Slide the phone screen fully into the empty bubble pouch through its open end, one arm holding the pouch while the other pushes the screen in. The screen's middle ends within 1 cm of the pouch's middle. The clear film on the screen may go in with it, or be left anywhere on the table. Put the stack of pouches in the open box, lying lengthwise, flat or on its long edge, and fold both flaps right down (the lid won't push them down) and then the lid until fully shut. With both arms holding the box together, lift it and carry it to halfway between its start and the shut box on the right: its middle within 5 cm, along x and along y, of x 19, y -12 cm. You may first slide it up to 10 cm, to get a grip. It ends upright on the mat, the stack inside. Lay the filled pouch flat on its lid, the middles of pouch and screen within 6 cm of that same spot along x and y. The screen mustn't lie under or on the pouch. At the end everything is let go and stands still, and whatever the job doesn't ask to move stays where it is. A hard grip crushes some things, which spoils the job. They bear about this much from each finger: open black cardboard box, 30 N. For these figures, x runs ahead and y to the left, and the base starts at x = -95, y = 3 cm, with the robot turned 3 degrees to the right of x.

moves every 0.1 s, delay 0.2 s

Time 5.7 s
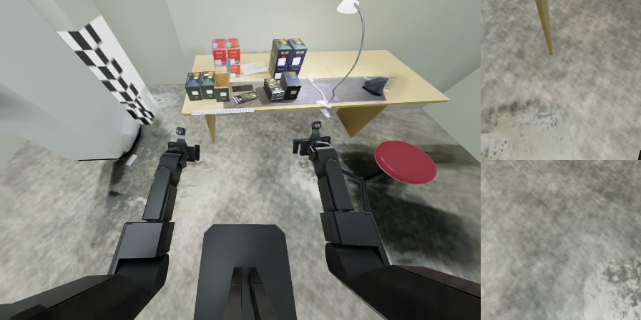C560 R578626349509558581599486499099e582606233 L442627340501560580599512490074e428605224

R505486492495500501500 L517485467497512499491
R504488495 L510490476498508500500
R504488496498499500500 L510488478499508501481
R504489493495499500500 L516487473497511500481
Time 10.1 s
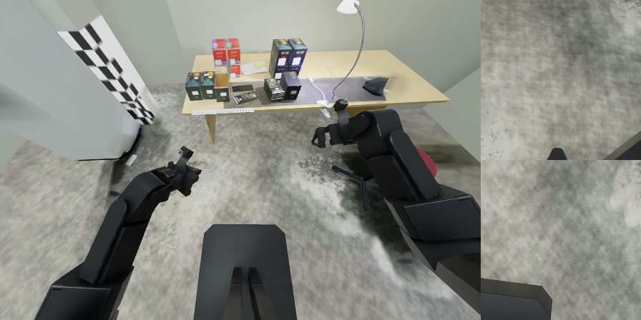C560 R581602329495592539599500514099e619582245 L464611301541571557581500442000e412596205

B520502501
B520502500
B520503500
B520503500
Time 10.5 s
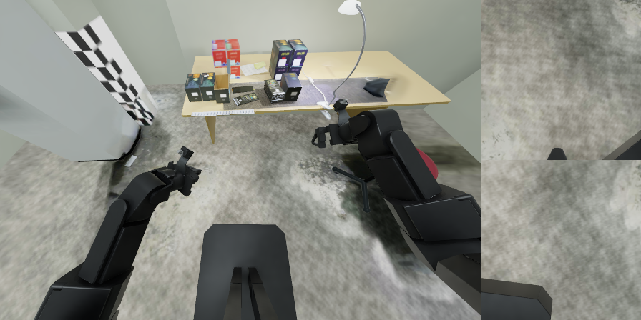C559 R582602333495592539599500514099e621582248 L466611305542571557581500442000e413596209

B520503501
B520503501
B520503501
B520503500
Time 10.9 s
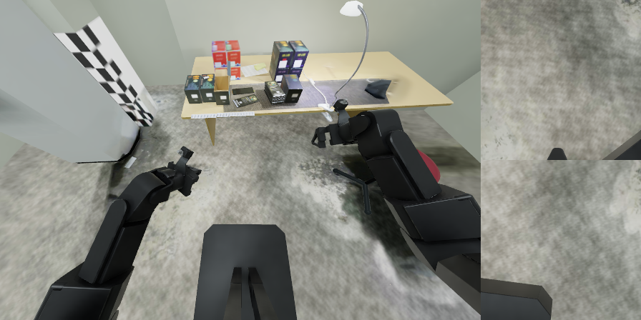C560 R582605335495592539599500514099e621584250 L466614307541571557581500442000e413599210

B520503500
B520503500
B520502501
B519502501
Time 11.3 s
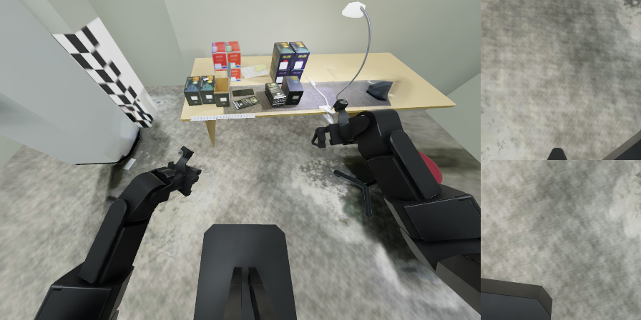C560 R582601331495592539599500514099e621580246 L466609303541571557581500442000e413594206

B519502501
B519503501
B520503500
B520503500
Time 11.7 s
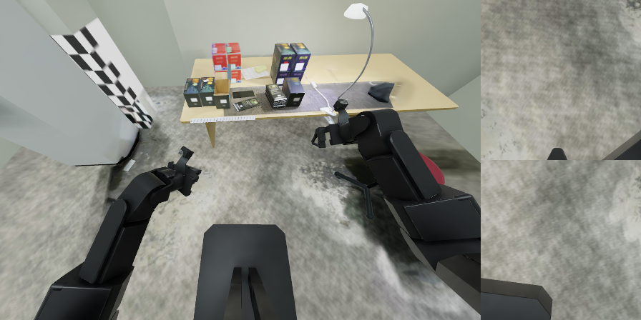C559 R583600333495592539599500514099e621580248 L466609305541571557581500442000e414594208

B520503501
B520503501
B520503501
B520503501
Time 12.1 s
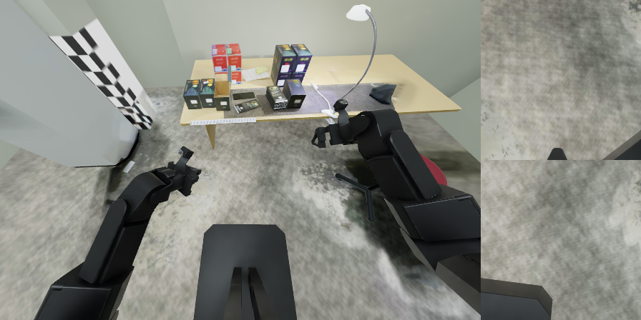C560 R577603333495592539599500514099e616582248 L461612305541571557581500442000e409596208

B520503501
B520503501
B520503500
B520503500
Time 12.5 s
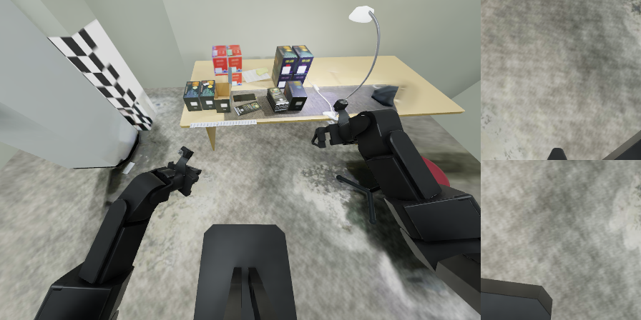C560 R583605329495592539599500514099e622584244 L467613301542571557581500442000e414598205

B520503501
B520503501
B520503501
B520503500
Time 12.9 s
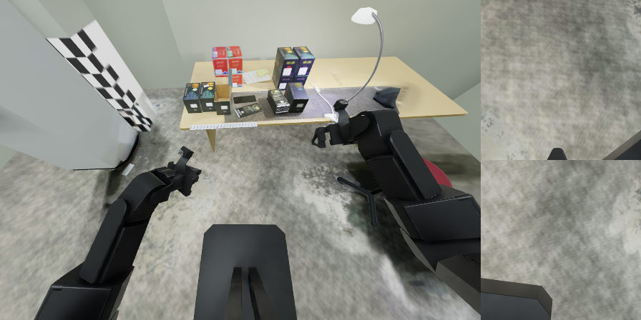C560 R579603331495592539599500513099e618583246 L463612304542571557581500442000e410597207

B520503500
B520502501
B520502501
B520502501
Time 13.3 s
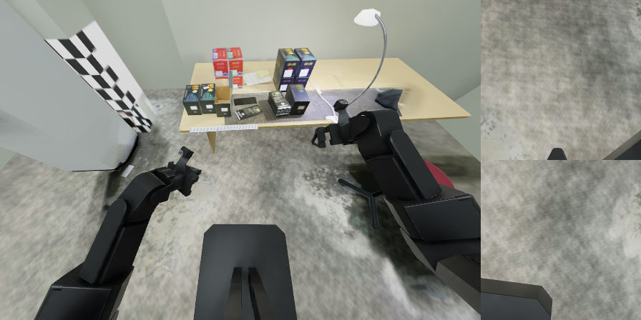C560 R581606331495592539599500514099e620586246 L465615303541571557581500442000e413600206

B520503501
B520503500
B520503500
B520503501
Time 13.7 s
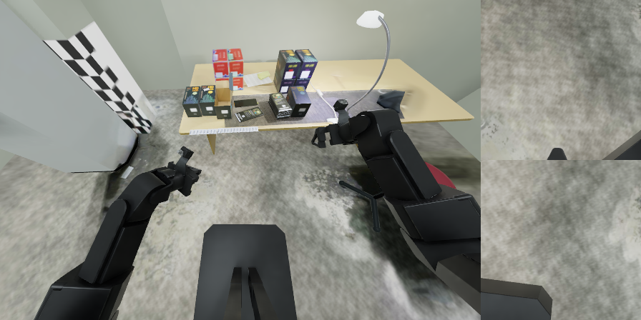C561 R579603331495592539599500514099e618582247 L463612303541571558581500442000e411596207

B520503501
B520503501
B520503501
B520503501
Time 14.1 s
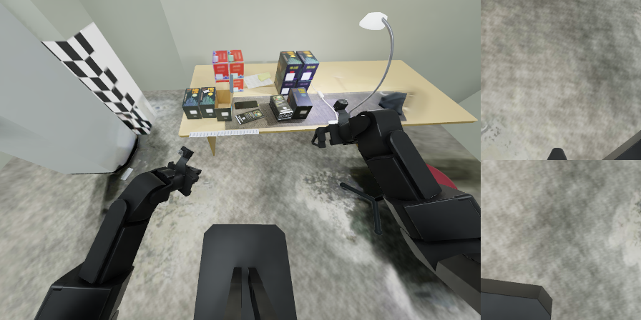C560 R579603330495592539599500514099e618583245 L462612302541571557581500442000e410597205

B520503500
B519503500
B519503501
B519503501
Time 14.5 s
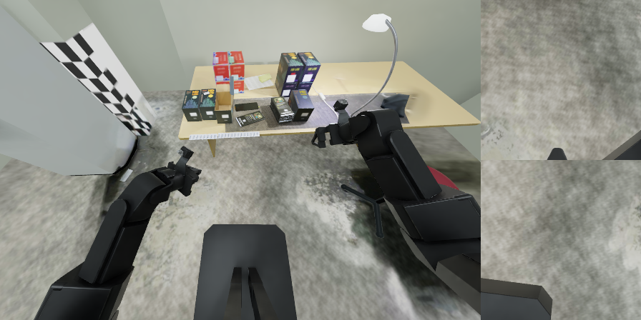C560 R581601330494592539599500515099e620580246 L465610302541571558582500442000e413594204

B520503501
B520503500
B520503500
B520502501
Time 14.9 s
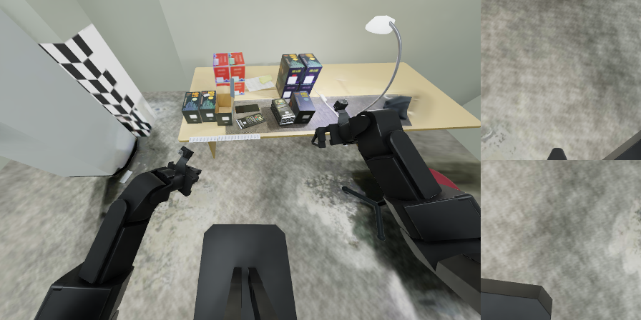C560 R585601332495592539599500514099e623581248 L468610305542571557581500442000e415595209

B520502501
B520502501
B520503501
B520503500
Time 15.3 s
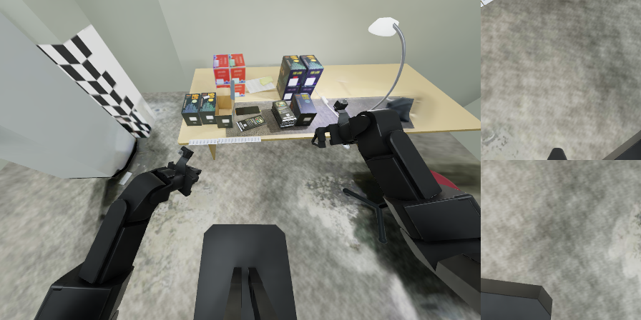C560 R580602331495592539599500514099e619581247 L464610303541571558582500442000e412595206

B520503500
B520503501
B520503501
B520503501
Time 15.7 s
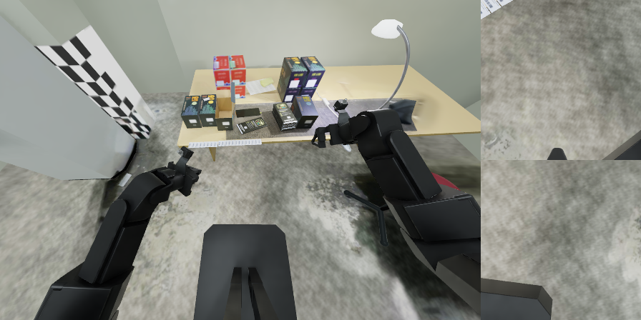C560 R583606330495592539599500514099e621586246 L466615303542571557581500442000e414600207

B520503501
B520503500
B520503500
B520503501
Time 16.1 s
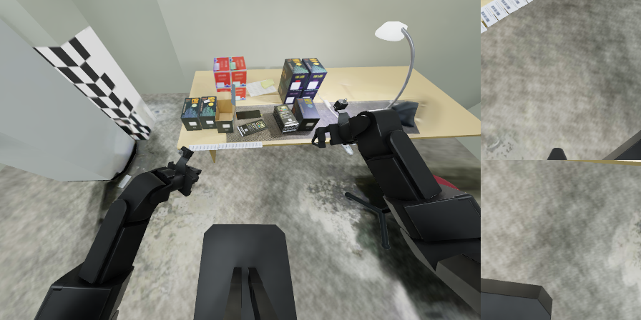C560 R581604331495592539599500514099e620583246 L465612302541571558581500442000e413597206

B520503501
B520503501
B520503501
B520503501
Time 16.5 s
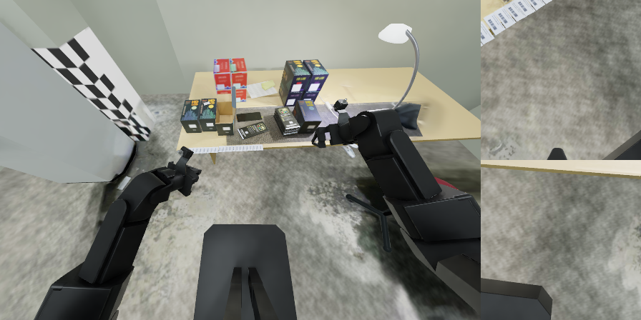C560 R580604331495592539599500514099e619583247 L464612303541571558582500442000e412597207

B520502500
B520502500
B520502501
B520503501
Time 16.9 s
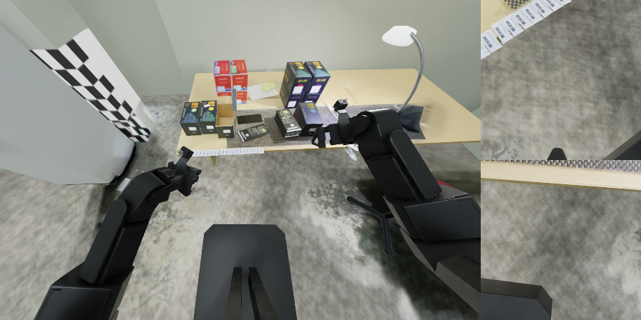C561 R580604331495592539599500514099e619583246 L464612303541571557581500442000e412597206

B520503501
B520503500
B520503500
B520503501
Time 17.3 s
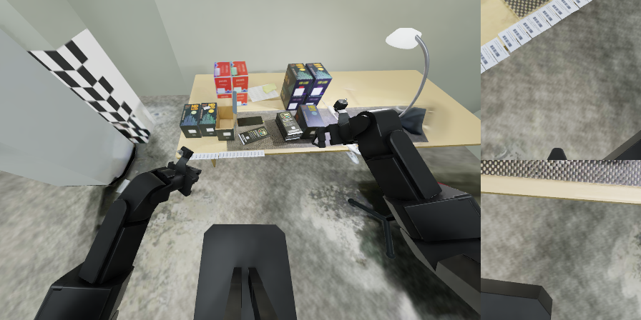C561 R581603329495592539599500514099e619583244 L464612301541571557581500442000e412597204

B520503501
B520503501
B519503501
B519503501
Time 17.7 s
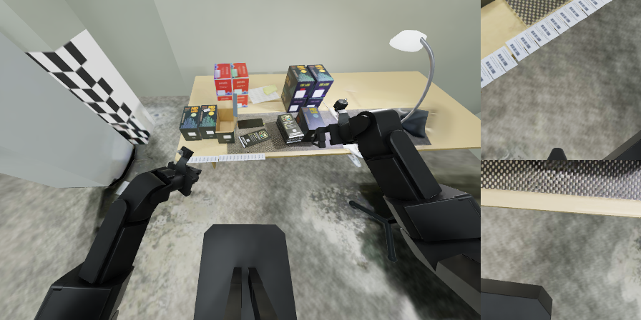C560 R581602331495592539599500514099e620581246 L465610304542571557581500442000e412595207

B519503500
B520503500
B520503501
B520503501
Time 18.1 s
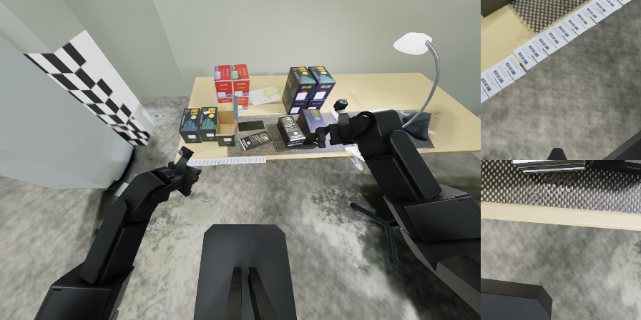C560 R579602331495592539599500514099e618582246 L462611303541571558581500442000e410596206

B520503501
B520502501
B520502500
B520502500
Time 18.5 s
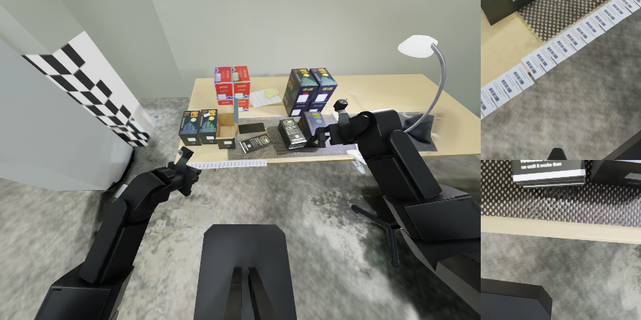C560 R580598335495592539599500514099e619577250 L464606307542571557581500442000e411591211

B520503501
B520503501
B520503501
B520503501
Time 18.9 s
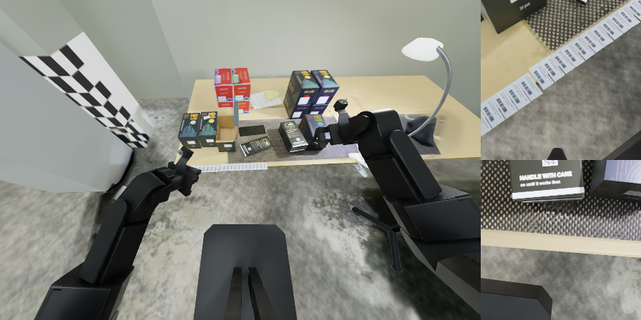C560 R580603328495592539599500513099e618583243 L463612302542571557581500441000e410597206

B520503501
B520503500
B520503500
B520503501
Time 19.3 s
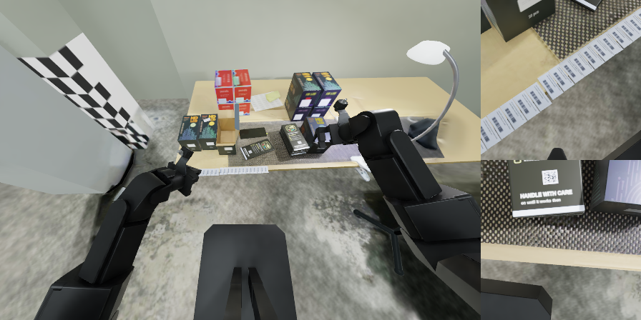C561 R580603330495592539599500514099e618583245 L463612302542571557581500442000e411597206

B520503501
B520503501
B520503500
B520503501
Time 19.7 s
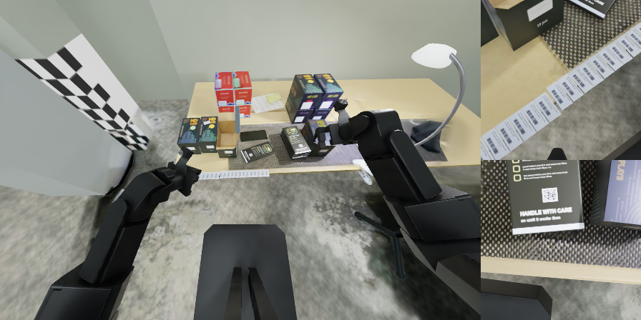C560 R579601332495592539599500514099e617581247 L462610305542571557581500442000e409595208

B520503501
B520503501
B520502500
B520502500
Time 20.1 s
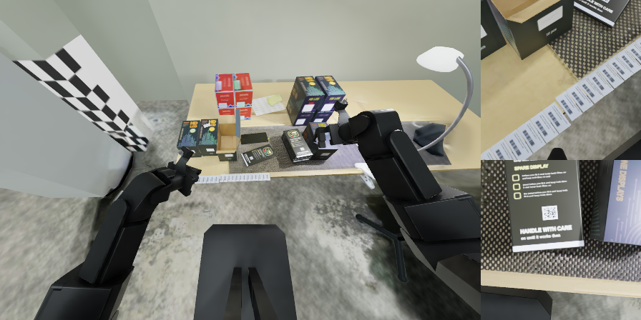C561 R577604333495592539599500513099e614584248 L460613307542571557581500441000e406598211

B520502501
B520503501
B520503501
B520503501
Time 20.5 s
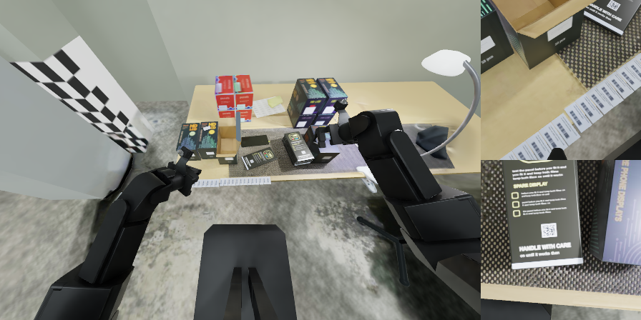C560 R582600334495592539599500514099e621579249 L466608306541571557581500442000e414593209

B520503501
B520503500
B520503500
B520503501
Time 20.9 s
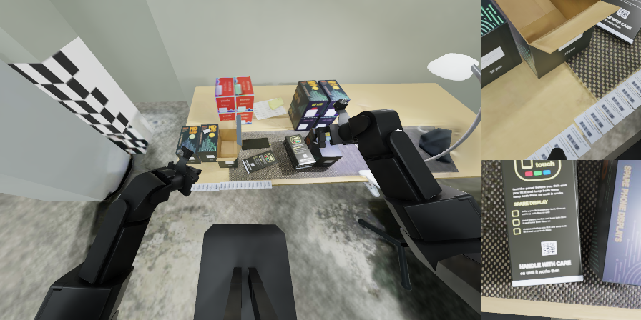C560 R585602333494592539599500515099e625581249 L469610304541571558582500442000e417595207

B520503501
B520503501
B515502500
B510502500
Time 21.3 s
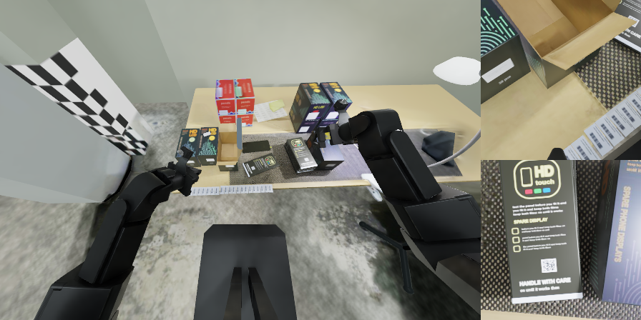C559 R580602332495592539599500513099e618582247 L463611306542571557581500441000e410596209

B505502500
hold
hold
hold
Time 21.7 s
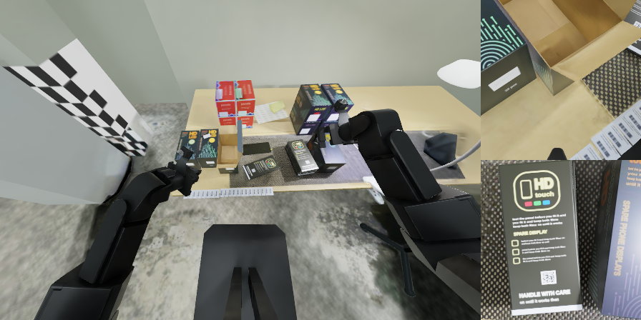C561 R579604331494592539599500515099e619583247 L463612302541571558582500443000e412597205

R498513504500499500500
R495528508499498500500
R494539506496498499500e501496507
R491542505495498500500e500495509
R495538506495496498500
R500529512
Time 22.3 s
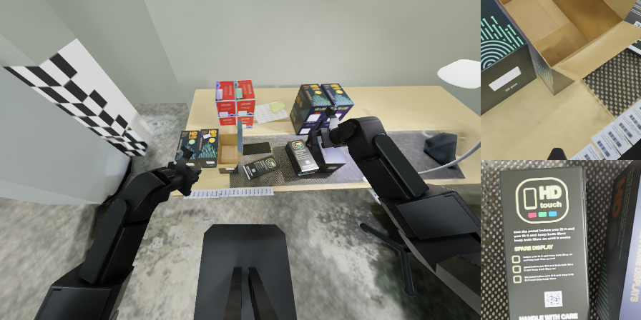C561 R576617333493592537598500519099e618583248 L463612302541571558582500443000e412597205

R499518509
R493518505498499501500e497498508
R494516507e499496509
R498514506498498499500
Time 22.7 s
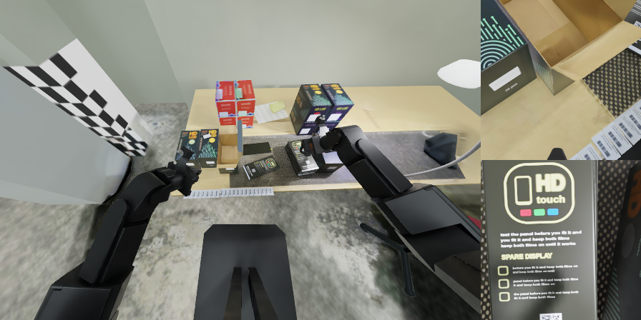C561 R576626336492593536598500521099e618583250 L463612302541571558582500443000e412597205

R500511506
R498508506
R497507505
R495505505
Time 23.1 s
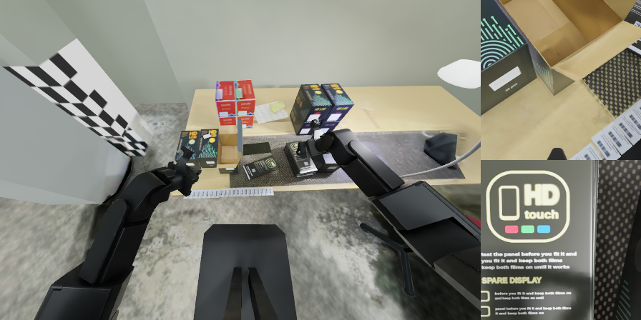C561 R576632337493594534598499522099e617583252 L463612302541571558582500443000e412597205

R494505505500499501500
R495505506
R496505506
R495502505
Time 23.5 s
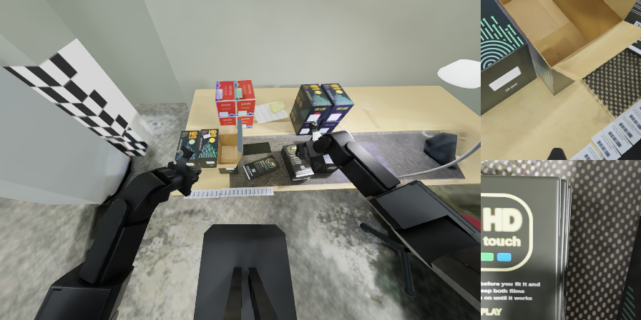C561 R576635338493594534597499523099e616584253 L463612302541571558582500443000e412597205

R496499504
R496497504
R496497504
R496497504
